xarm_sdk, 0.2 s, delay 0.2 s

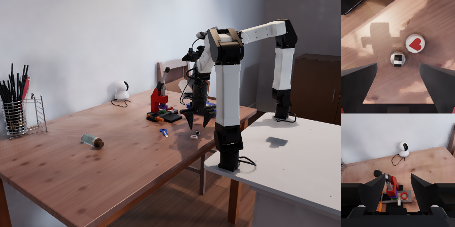R 400 -57 288, 93 1 -38, -6 -98 -18, 47. L 235 102 43, 6 -5 -100, 53 85 -1, 61. Camera -343 1109 502, 55 -77 -33, -81 -58 1
right.set_servo_cartesian([399.5, -57.3, 288.3, -154.6, -65.4, -27.0])
right.set_gripper_position(452)
left.set_servo_cartesian([235.1, 102.0, 43.1, -179.4, 4.6, 148.2])
left.set_gripper_position(587)

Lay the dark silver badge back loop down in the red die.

right.set_servo_cartesian([399.3, -57.4, 288.3, -154.6, -65.4, -27.0])
right.set_gripper_position(462)
left.set_servo_cartesian([235.5, 102.6, 40.3, -179.6, 4.6, 148.3])
left.set_gripper_position(597)
